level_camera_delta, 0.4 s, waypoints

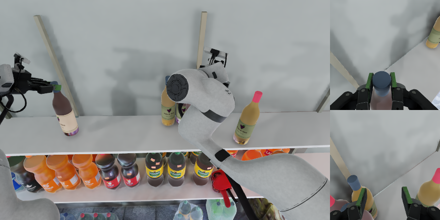R 202 373 631, 52 39 76, 82 4 -57, 60. L -482 407 655, 52 50 69, 79 3 -61, 29. Camera 710, -1 64 77, 100 1 0

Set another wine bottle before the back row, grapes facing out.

R572509471502495492499 L564479477507492492471
